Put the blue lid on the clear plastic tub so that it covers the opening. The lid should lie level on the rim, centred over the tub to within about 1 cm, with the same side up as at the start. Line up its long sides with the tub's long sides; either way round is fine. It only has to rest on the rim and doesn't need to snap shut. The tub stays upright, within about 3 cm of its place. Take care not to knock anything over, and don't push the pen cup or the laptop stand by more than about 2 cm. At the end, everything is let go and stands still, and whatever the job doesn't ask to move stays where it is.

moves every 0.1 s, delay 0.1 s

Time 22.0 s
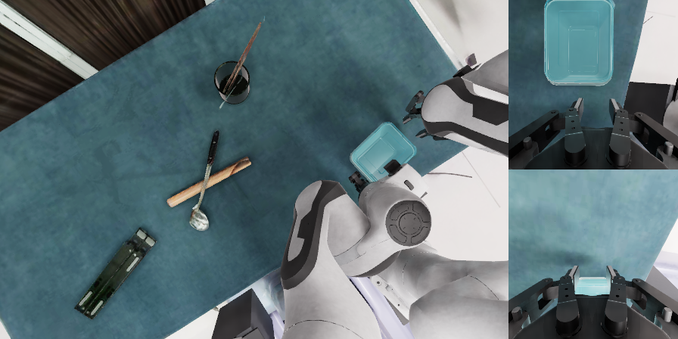C587 R600711288486598485568499427040e599562220 L571707246514598514568501427040e502573176

R492508491 L535495475
R491505491503500499500 L538500485
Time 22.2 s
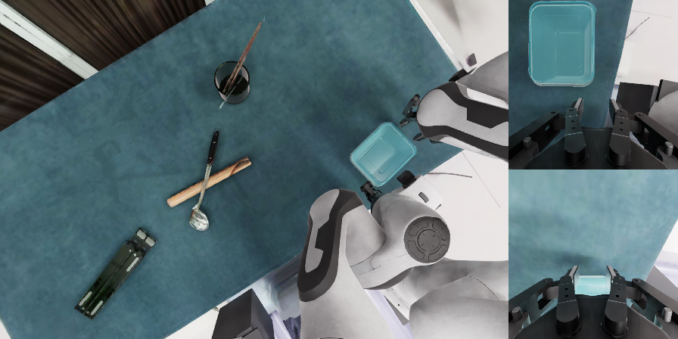C587 R599712286486598485569498428040e599563220 L577706241514598514568501427040e504572174

R491504491503501499500 L539503493
R492502493503501499500 L539509508
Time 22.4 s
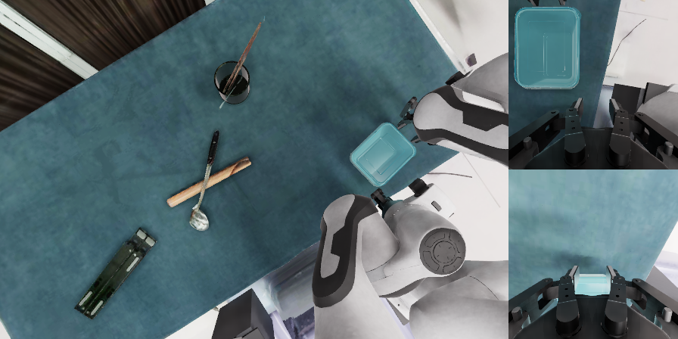C587 R598713286486598484570498428040e598563220 L581706239514598514568501427040e506572173

R494501495503502499500 L539515521
R495500496503502499500 L539521530
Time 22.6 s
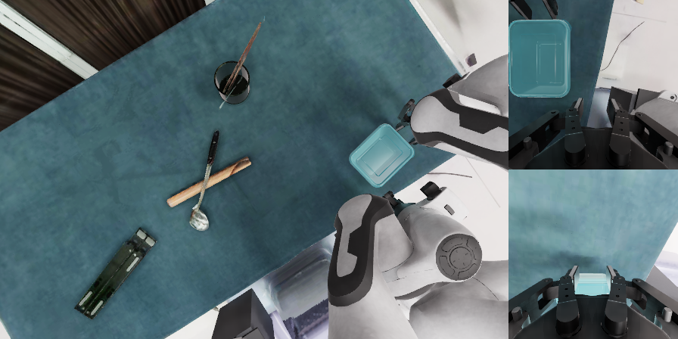C587 R597713284487598484570498429040e598562220 L588706239514598515568502427040e509574175

R497499498503503499500 L528521526497500501500
R508498508503503499500 L523522530497500501500
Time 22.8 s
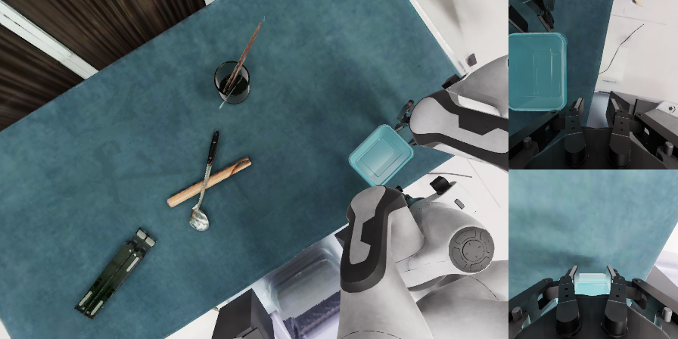C587 R597713284486598484570498429040e598562220 L593708243514598515568501427040e511577179

R519497519503503499500 L520522533497500501500
R520497519503503499500 L515517528
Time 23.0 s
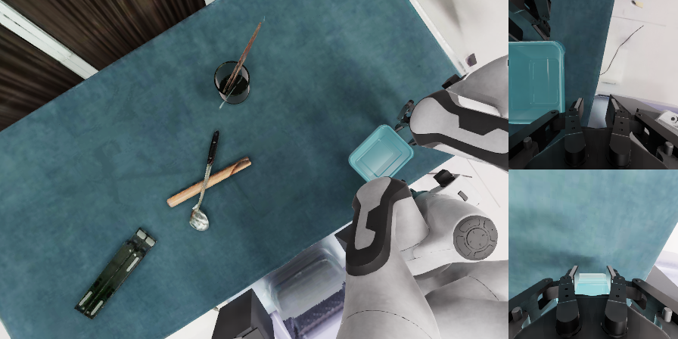C587 R597713285486598485570499429040e598562220 L595710245514598515568501427040e513579181

R528495525502502499500 L510513524
R533494527 L504510519
